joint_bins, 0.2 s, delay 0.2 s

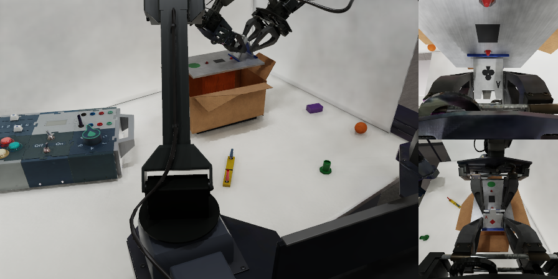R joints 3 37 -23 52 81 -101, 511 -97 218, -5 79 -61, 100 5 -1, 43. L joints -20 40 -30 -52 65 83, 511 -53 216, 3 -78 -62, 100 5 -1, 43. Camera -395 415 586, 76 -33 -56, -39 -92 0

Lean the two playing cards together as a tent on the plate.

129 129 125 125 128 130 123 128 129 128 127 128 129 122
